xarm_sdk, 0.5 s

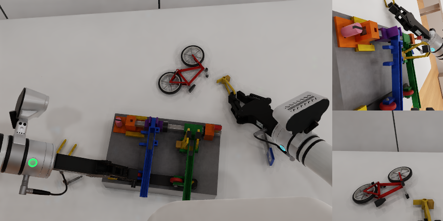R 444 -161 21, 78 43 -45, 41 -90 -14, 17. L 267 81 118, -11 -87 -49, -25 -45 86, 13. Camera 87 33 753, 42 -4 -91, -10 -100 0
right.set_servo_cartesian([444.3, -161.3, 20.8, -162.7, -61.9, 9.3])
right.set_gripper_position(237)
left.set_servo_cartesian([266.8, 80.9, 117.7, 119.5, -9.5, -12.4])
left.set_gripper_position(175)

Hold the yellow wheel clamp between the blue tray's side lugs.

right.set_servo_cartesian([452.2, -156.8, 16.6, -162.6, -61.9, 9.1])
right.set_gripper_position(0)
left.set_servo_cartesian([266.9, 80.8, 117.8, 119.5, -9.5, -12.4])
